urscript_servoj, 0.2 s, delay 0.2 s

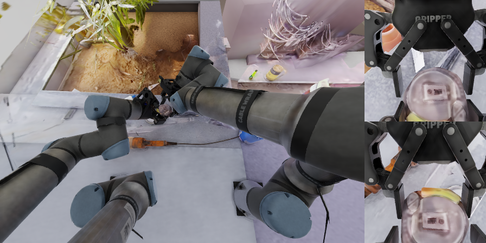R joints -48 -114 -108 -46 130 -86, 398 109 95, -41 50 -76, 78 63 0, 87. L joints -74 -75 -150 -29 58 63, 384 125 105, 36 -45 -81, -79 -62 -1, 74. Camera 116 4 648, 37 3 -93, 3 -100 -2
servoj([-0.8321, -1.9832, -1.8775, -0.8115, 2.2731, -1.5038]) # right
rq_move(1) # right
servoj([-1.3002, -1.3008, -2.6248, -0.5129, 1.0101, 1.0916]) # left
rq_move(40) # left

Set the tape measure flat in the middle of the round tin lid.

servoj([-0.8636, -1.9537, -1.8451, -0.8972, 2.2683, -1.5438]) # right
rq_move(0) # right
servoj([-1.2804, -1.2915, -2.6262, -0.5329, 1.0053, 1.1138]) # left
rq_move(157) # left
